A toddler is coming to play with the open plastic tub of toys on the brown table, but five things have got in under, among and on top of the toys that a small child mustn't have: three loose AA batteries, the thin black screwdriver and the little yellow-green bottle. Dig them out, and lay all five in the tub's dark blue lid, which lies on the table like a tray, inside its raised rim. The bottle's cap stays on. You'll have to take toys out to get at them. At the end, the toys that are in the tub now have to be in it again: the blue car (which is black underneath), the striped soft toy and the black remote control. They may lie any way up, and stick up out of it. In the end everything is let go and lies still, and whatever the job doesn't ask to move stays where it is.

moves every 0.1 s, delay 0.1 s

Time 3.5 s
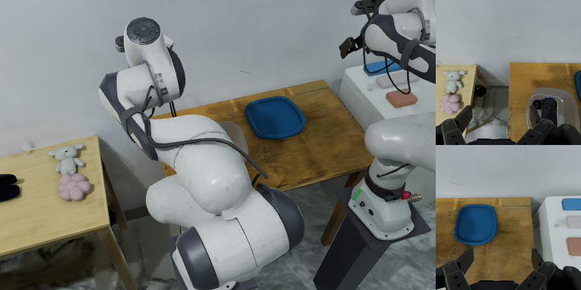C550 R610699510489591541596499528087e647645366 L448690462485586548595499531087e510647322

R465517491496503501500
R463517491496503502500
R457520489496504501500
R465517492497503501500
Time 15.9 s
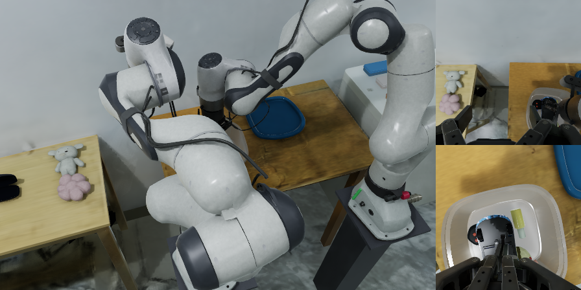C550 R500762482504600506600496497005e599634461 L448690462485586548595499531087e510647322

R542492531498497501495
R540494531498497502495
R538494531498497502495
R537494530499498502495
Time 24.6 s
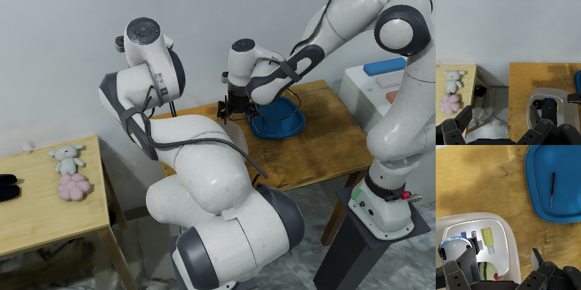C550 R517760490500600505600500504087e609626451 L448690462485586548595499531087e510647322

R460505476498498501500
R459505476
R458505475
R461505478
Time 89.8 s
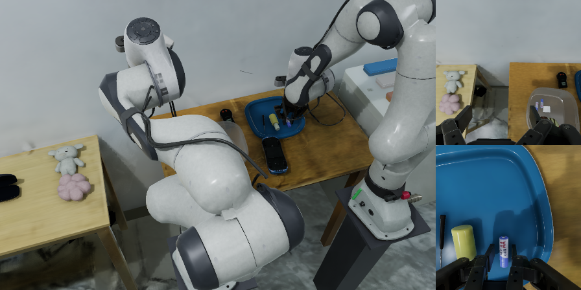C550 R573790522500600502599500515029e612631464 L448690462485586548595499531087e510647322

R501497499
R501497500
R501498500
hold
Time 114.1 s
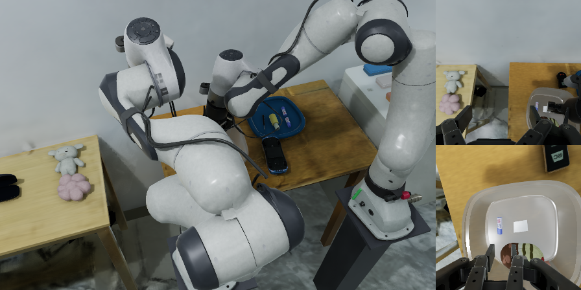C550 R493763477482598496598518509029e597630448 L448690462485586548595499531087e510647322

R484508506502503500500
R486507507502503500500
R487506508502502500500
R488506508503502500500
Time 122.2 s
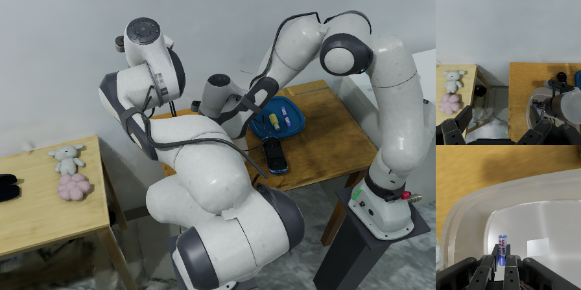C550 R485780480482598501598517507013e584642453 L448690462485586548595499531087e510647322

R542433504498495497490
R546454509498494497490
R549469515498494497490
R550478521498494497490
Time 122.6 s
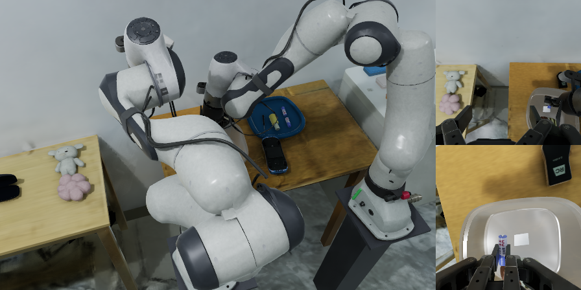C550 R496765487486599501598514511013e595632450 L448690462485586548595499531087e510647322

R541485514498495498490
R540487515497495498490
R539488515497495498490
R542488519498494498490
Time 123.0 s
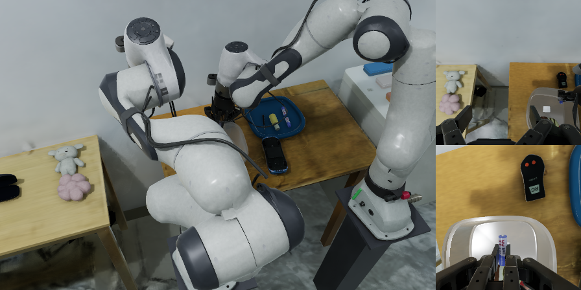C550 R504764494488599501598512513013e599630451 L448690462485586548595499531087e510647322

R537487515498495499490
R539487516498495499490
R540487517498495499490
R544487520498495498490
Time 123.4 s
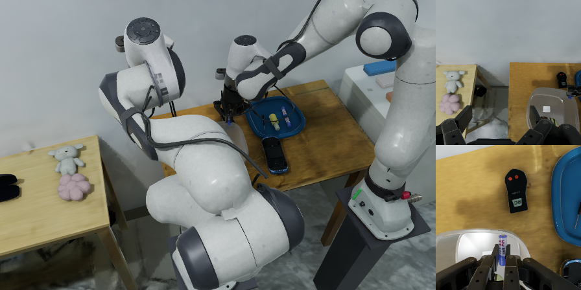C550 R513764503489599500598511516013e602629452 L448690462485586548595499531087e510647322

R538487515498496499490
R538487516498496499490
R538487516498495499490
R541487519498494499490
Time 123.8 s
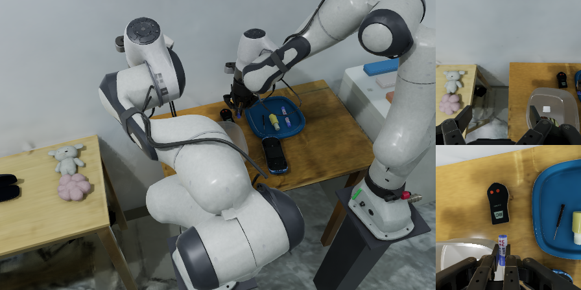C550 R522764511491600501598508518013e605628453 L448690462485586548595499531087e510647322

R536487514498495499490
R537487515498495499490
R537487515498495499490
R540487518498495499490
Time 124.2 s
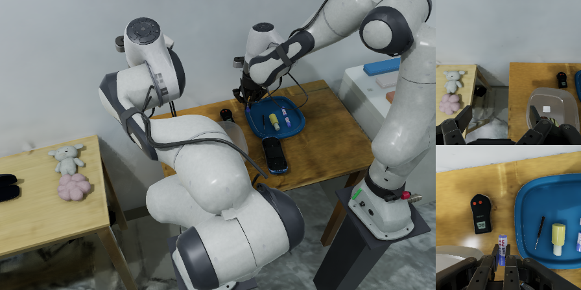C550 R531764520493600501598507520013e608628455 L448690462485586548595499531087e510647322

R534487514498495499490
R535487516498495499490
R535487517498495499490
R538487521498494499490
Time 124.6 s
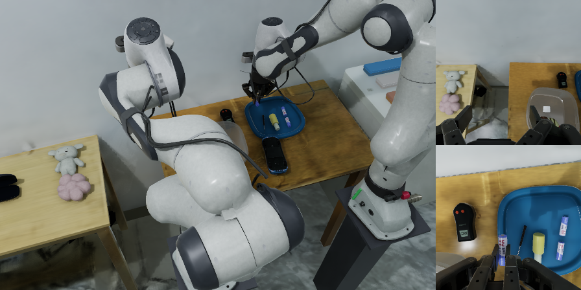C550 R541764527495600501597505522013e610628456 L448690462485586548595499531087e510647322

R532487517498495499490
R531493518499495499490
R530498519499494499490
R532504522499493498490
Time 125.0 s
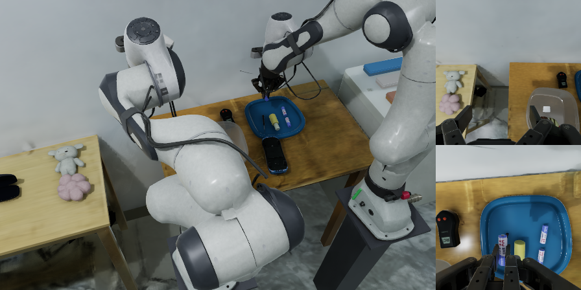C550 R550764535496600501597504524013e612628458 L448690462485586548595499531087e510647322

R525505517499493498490
R517518513499494498490
R508529508499494499490
R503537505499493499490
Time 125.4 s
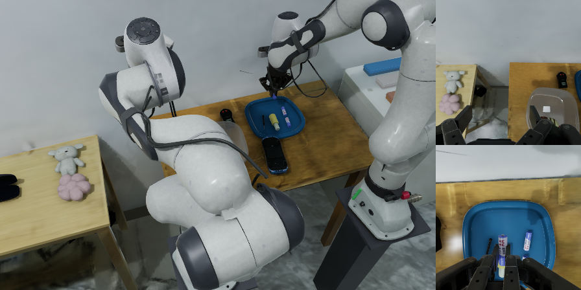C550 R558771539499600501596501527013e611631463 L448690462485586548595499531087e510647322

R502533504499494499490
R501530503499495500490
R501523503499495500490
R500518502500496500490
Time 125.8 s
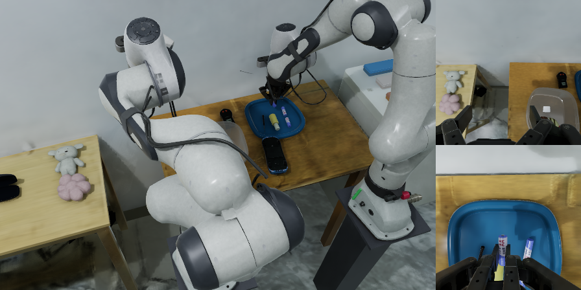C550 R559782539500600500596500529013e609635468 L448690462485586548595499531087e510647322

R500514501500496500490
R500510501500496501490
R500507500500497501490
R500505500500497501490
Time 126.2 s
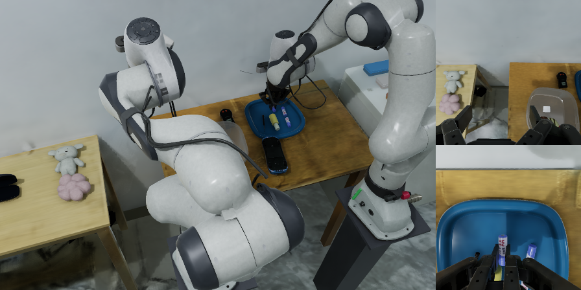C550 R559787539500600501595500530013e607637471 L448690462485586548595499531087e510647322

R500504500500497500490
R500504500499497500490
R500504500499497500490
R499502501500497500490
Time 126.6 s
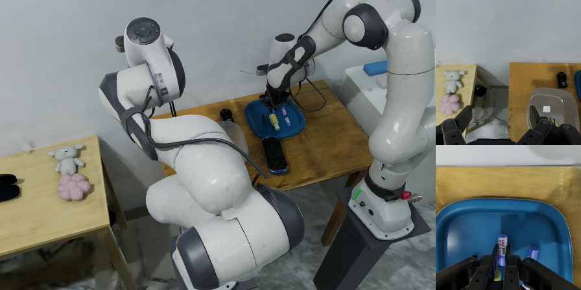C550 R559790539500600500595500530013e606638472 L448690462485586548595499531087e510647322

R499500501500497500490
R499498501500497500490
R499498500
R499498500
R499498500
R499498500
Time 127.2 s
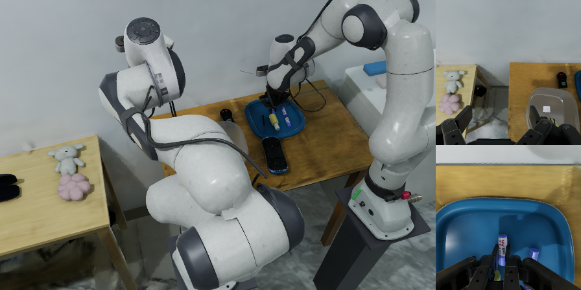C550 R559790539500600501595500531013e606639473 L448690462485586548595499531087e510647322

R499498500500498501516
R500498500500499501516
R500498500500499501516
R500498500499500500509
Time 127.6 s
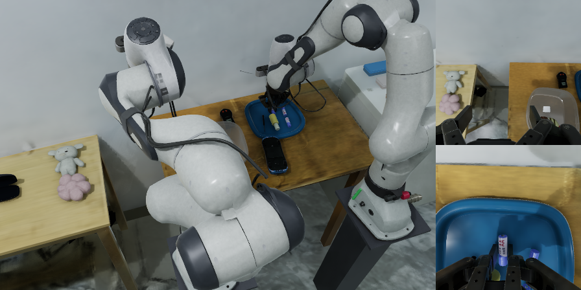C550 R559790539500600501594500533029e606639473 L448690462485586548595499531087e510647322

hold
hold
hold
R501499498
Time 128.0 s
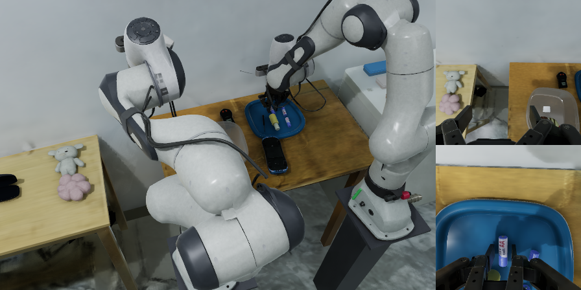C550 R559790540500600501594500533029e606639473 L448690462485586548595499531087e510647322

R501499498
hold
hold
hold
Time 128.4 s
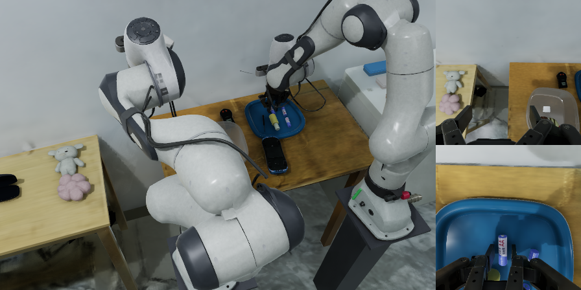C550 R559790539500600500595500533029e606639472 L448690462485586548595499531087e510647322

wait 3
R500486500
R500472500
R486458495
R473447489501501501500
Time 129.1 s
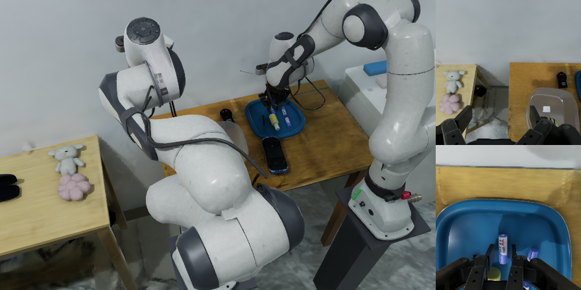C550 R558786540500600500595500533029e607637470 L448690462485586548595499531087e510647322

R460457483501502501533
R453472479501503500533
R450488477500504500533
R463499483500504499521
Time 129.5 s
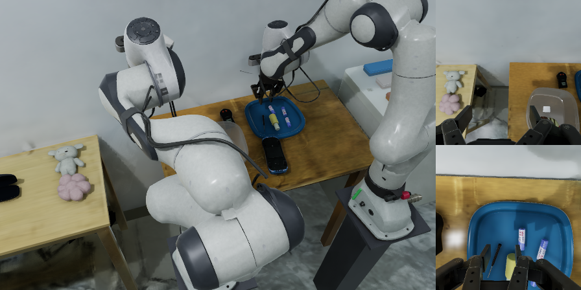C550 R546774535499600500594501533053e607633465 L448690462485586548595499531087e510647322

R464503487500504499509
R462505489500504499500
R456506489500504499500
R463506492501504499500
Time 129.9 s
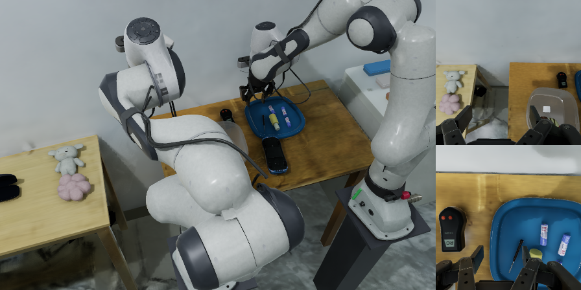C550 R536773531499600499595501532062e603634463 L448690462485586548595499531087e510647322

R460507491501504499500
R460507491501504499500
R459506491501503499500
R463506492501503499500
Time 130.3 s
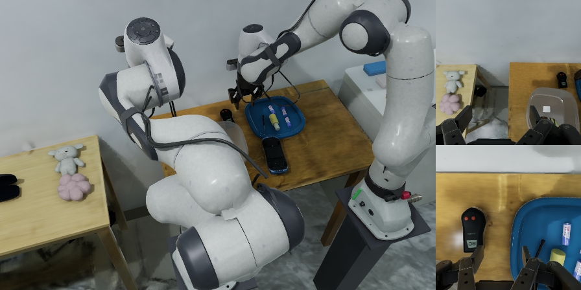C550 R525773527499600499595502531062e599637464 L448690462485586548595499531087e510647322

R469511494501503499500
R476516497501503498500
R481518499501503498500
R484518500501503498500
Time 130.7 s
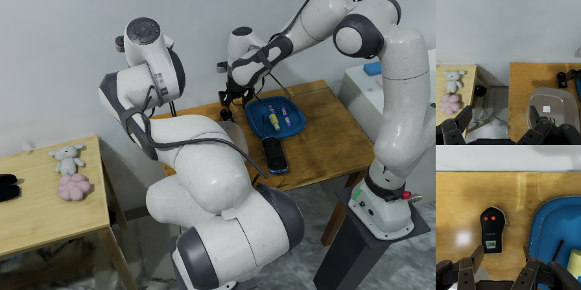C550 R518775524498600498595502531062e595639464 L448690462485586548595499531087e510647322

R486516500502503499500
R487513501502503499500
R488512501502503499500
R488511501503503499500
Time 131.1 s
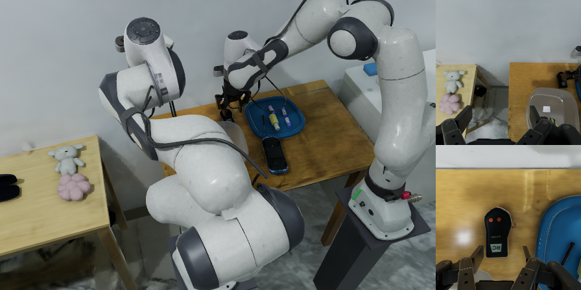C550 R515778524499600497595502531062e592642466 L448690462485586548595499531087e510647322

R488511501503503499500
R489510501503503499500
R491509502503503499500
R493507503503503499500
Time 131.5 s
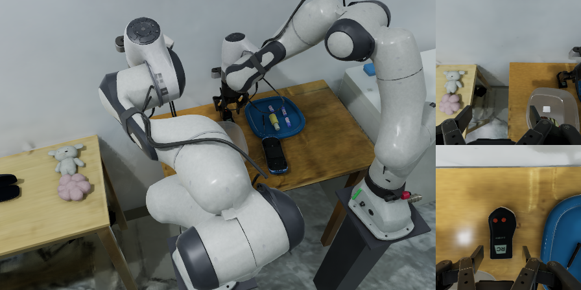C550 R513780523499600497595502530062e591643466 L448690462485586548595499531087e510647322

R495506504503502499500
R496506504503502499500
R496505504503502499500
R496505504503502499500
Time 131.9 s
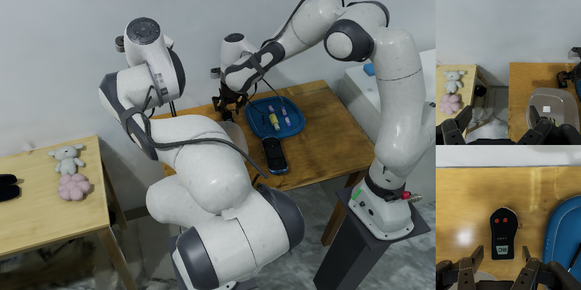C550 R513780523499600498596501529062e591644466 L448690462485586548595499531087e510647322

R496505503503502499500
R496504502
R498503501
hold
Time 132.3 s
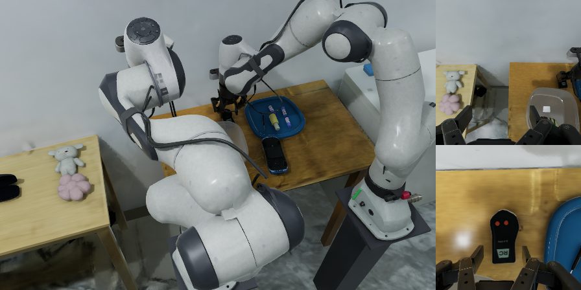C550 R511781523500600500596500528062e590644467 L448690462485586548595499531087e510647322

R501499502
R502498502
R502498502
R502499501
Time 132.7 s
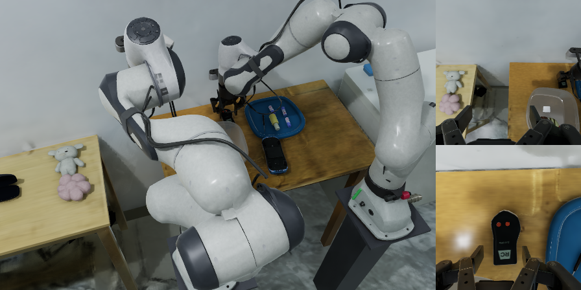C550 R511781524500600500596500528062e590645467 L448690462485586548595499531087e510647322

R502499500
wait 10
R499506501
R497512503
R497514503
R497518503
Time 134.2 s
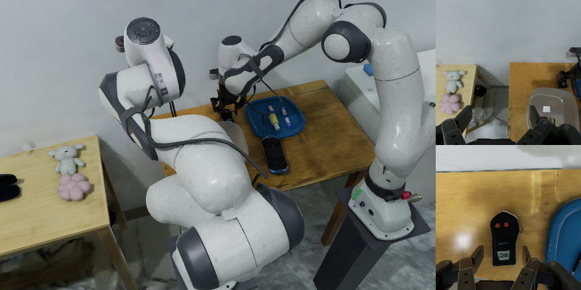C550 R512782524500600500596500528062e589645467 L448690462485586548595499531087e510647322

R496519503
R495519503
R494516503
R495515503
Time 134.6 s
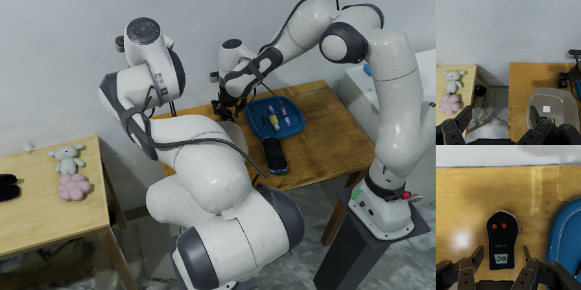C550 R512786524501600500596500528062e589646468 L448690462485586548595499531087e510647322

R496514502
R497514502
R497513502
R497511502
